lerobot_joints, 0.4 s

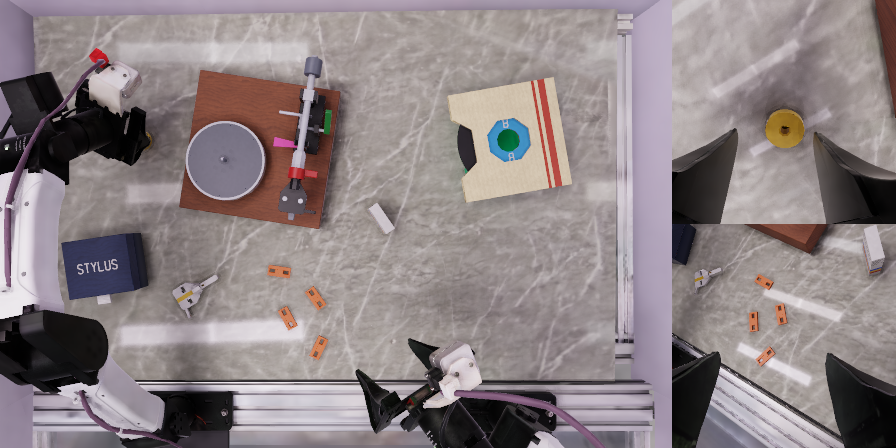R joints 61 52 51 -33 20 39, 166 -69 231, 68 53 -51, 38 -85 -37, 86. L joints 12 135 115 -47 19 37, 527 380 53, 45 -23 -86, -49 -87 -2, 62. Camera 359 1 856, 0 1 -100, 0 -100 -1
{"right_j1.pos": 61.4, "right_j2.pos": 51.6, "right_j3.pos": 51.2, "right_j4.pos": -33.4, "right_j5.pos": 20.0, "right_j6.pos": 39.1, "right_grip.pos": 100, "left_j1.pos": 11.6, "left_j2.pos": 135.0, "left_j3.pos": 115.3, "left_j4.pos": -46.6, "left_j5.pos": 18.6, "left_j6.pos": 37.4, "left_grip.pos": 72}

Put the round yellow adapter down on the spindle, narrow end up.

{"right_j1.pos": 61.4, "right_j2.pos": 51.6, "right_j3.pos": 51.2, "right_j4.pos": -33.4, "right_j5.pos": 20.0, "right_j6.pos": 39.1, "right_grip.pos": 100, "left_j1.pos": 11.5, "left_j2.pos": 135.0, "left_j3.pos": 115.2, "left_j4.pos": -48.2, "left_j5.pos": 19.0, "left_j6.pos": 37.1, "left_grip.pos": 71}
